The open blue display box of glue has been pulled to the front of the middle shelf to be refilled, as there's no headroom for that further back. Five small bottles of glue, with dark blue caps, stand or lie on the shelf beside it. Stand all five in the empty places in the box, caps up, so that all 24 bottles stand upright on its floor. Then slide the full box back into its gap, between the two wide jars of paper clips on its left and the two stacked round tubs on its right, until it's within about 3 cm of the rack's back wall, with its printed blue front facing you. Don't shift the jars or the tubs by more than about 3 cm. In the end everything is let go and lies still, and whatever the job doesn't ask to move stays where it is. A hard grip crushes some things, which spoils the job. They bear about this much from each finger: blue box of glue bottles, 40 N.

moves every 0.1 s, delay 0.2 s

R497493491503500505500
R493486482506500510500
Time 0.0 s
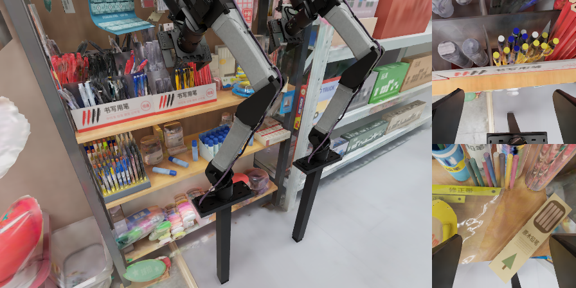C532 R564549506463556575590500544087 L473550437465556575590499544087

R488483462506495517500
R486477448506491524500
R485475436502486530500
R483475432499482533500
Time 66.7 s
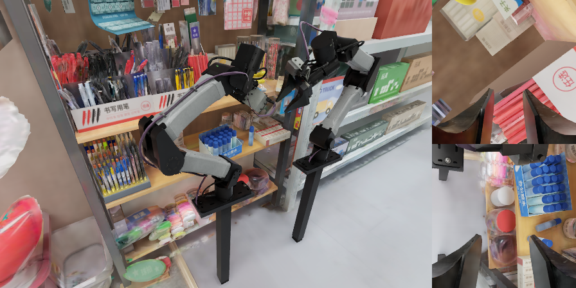C532 R554580433420559486457460581048 L511563452502533594442577474028

R494514512513501496500 L501427499523499462500
R489529523526502491500 L506444501517501470500
R486546536542501481500 L509466503511502480500
R485556545552500474500 L509480504507502487500
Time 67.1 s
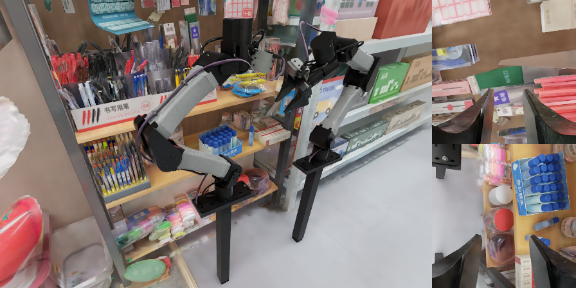C532 R553582434421560490457456579048 L511533450508499600484599503028

R487556550556495468500 L504493502503502495500
R491553552557492464500 L502500500500502500500
R491548550554488462500 L502502500
R490542548550485461500 L502502500
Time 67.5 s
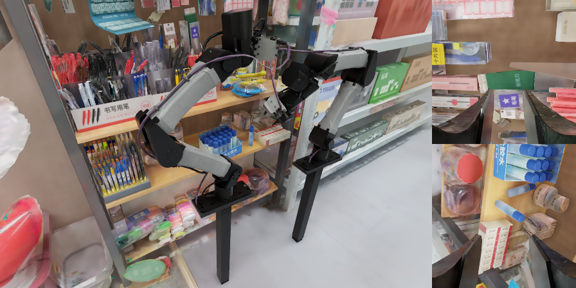C532 R548599444438575520445439557048 L512528451509492599494599509028

R490540549546483458500 L502502500
R489538549543481455500 L502502500
R491539549537479454500 L502501500
R493539549532479452500 L502502500
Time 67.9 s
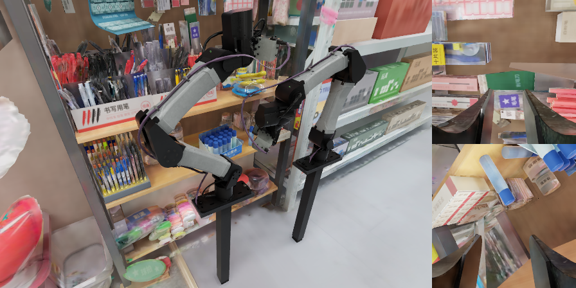C532 R545618460471575559412455514048 L512528451510492599494599509028

R496533543521484462500
R497527537512489472500
R500513524504495486500
R502505514499499495500
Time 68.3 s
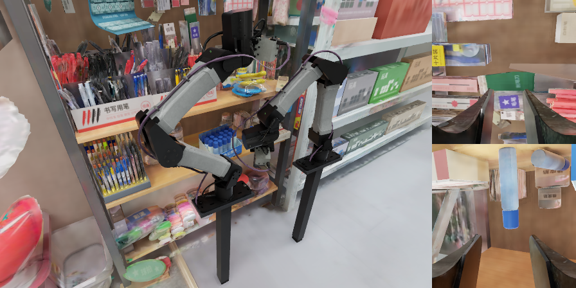C532 R544632475492564576400497492048 L513528451510492599494599509028

R500499504499499499500
R500497499499499500500
R501496498
R502496499
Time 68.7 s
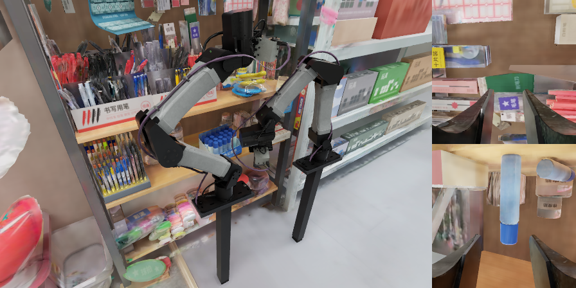C532 R543635480494564577400502491048 L513528451511492599493599508028

R502496500
R502496500
R502496499
R502496499
R502496500
R502496500
R502496500
R502496500
R502496500
R502496499
R502496499
R499493507501499501500
R496490515503499503500
R495489519503498503500
R497490523503498502500
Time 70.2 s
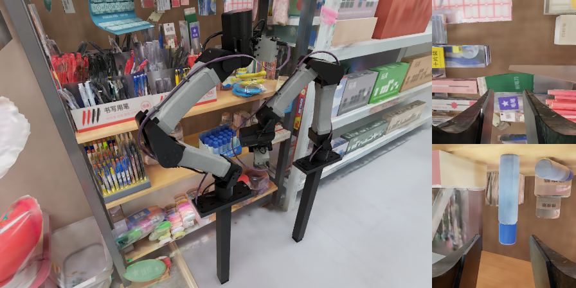C532 R542634480493564576400501490048 L513529451511492599494599508028

R499494519502498501500
R499497515501499500500
R500497511
R501497509501500500500
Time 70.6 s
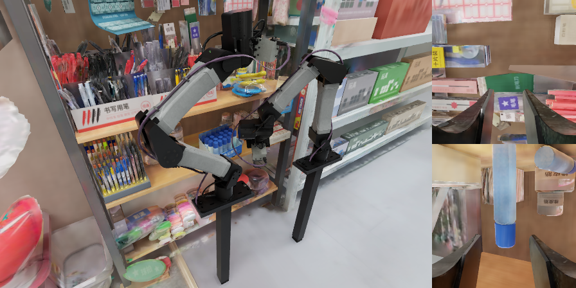C532 R541633486492564577400498490048 L513529451511492599494599508028

R502499504
R503501500501500498500
R503501500
R504501500
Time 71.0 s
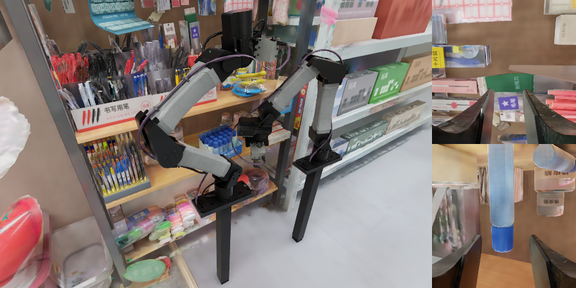C532 R540633488491563577400498490048 L513529451511492599494599508028

R504500501
R504500501
R504500501
R504501501
R504501501
R504500501
R504500500
R504500500
R504500501
R504500501
R504500501
R504500501501500497463
R504500501501500497463
R504500501501500497477
R504501501501500497491
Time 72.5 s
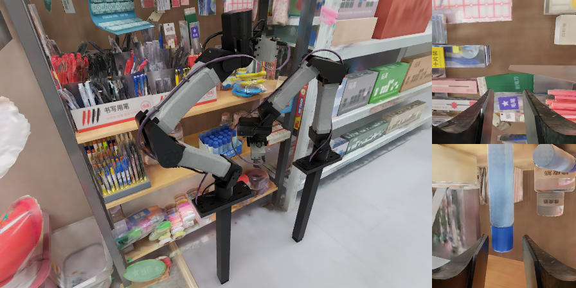C532 R540633488491563577400498490027 L513529451511492599494599508028

R504501501501500497491
R504500500501500497490
R504486496500500497490
R505472492499499497490
R497461479497493496490
R490453467495487495490
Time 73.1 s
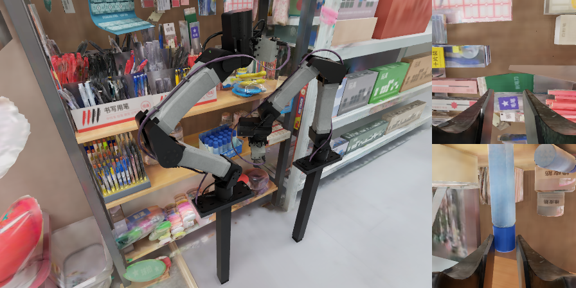C532 R541633488492563577400499490021 L513529451511492599494599508028

R484459462495484496490
R484469464497483496490
R480484471498486497490
R475493474498487498490
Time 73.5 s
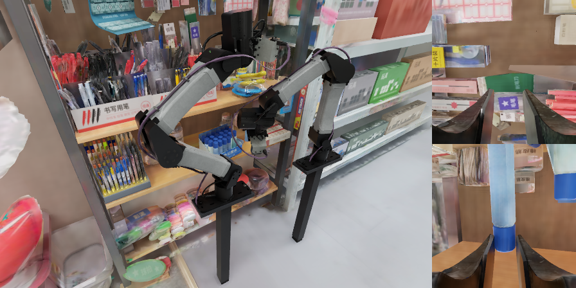C532 R534620478480566573403496477021 L513529451511492599494599508028

R468493477497489502490
R462495477496488504490
R468497487497492505490
R476497496497496505490
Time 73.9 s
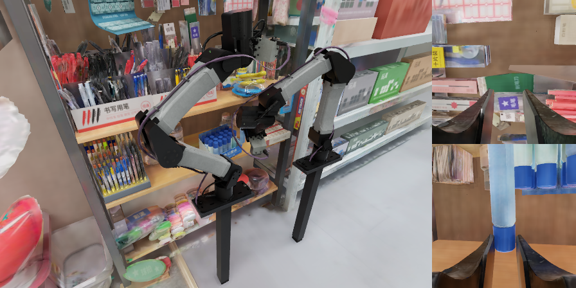C532 R528618471473567569406496466021 L513529451511492599494599508028

R489497500499499502490
R497495499501500501490
R499495500
R499495500
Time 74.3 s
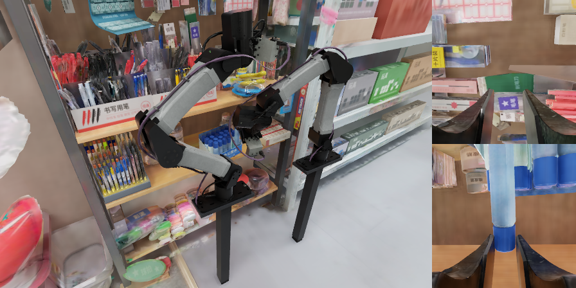C532 R522618468467567566408493461021 L513529451511492599494599508028

R499495501
R498495501
R498495501
R498495501
R498495501
R498495501
R498495500
R498495500
R499496500
R500497501
R500497501
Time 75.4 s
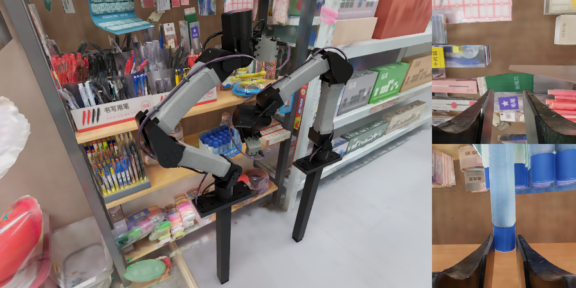C532 R522617468466567566408492461021 L513529451511492599494599508028

R500497501
R500497501
R500497501
R500498501
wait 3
